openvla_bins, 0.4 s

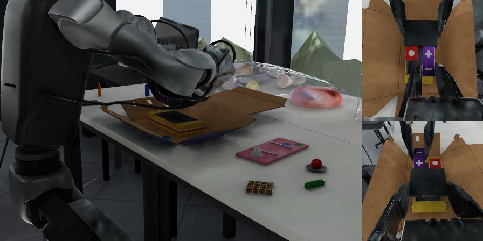R 1 -45 1083, -44 36 82, 85 -13 51, 56. L -46 -62 1127, 31 92 -23, -84 14 -53, 20. Camera 326, 0 -96 -27

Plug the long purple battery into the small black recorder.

128 128 128 127 128 128 231 127 128 130 128 129 128 25
